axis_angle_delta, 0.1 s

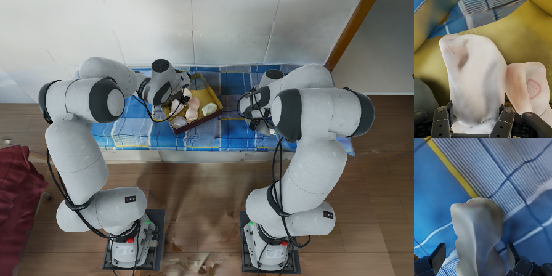R 491 -277 182, -2 2 -100, 79 -61 -2, 83. L 610 120 196, 22 -10 -97, -40 -91 0, 54. Camera -163 -43 1238, 48 1 -88, 2 -100 -1

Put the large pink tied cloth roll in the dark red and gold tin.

right position: -0.1 -0.3 -0.1; rotation: -0.87 -0.49 0.08 1.1; gripper: 4.1
left position: 0.4 0.0 -0.2; rotation: 0.10 -1.00 0.01 0.9; gripper: 7.6
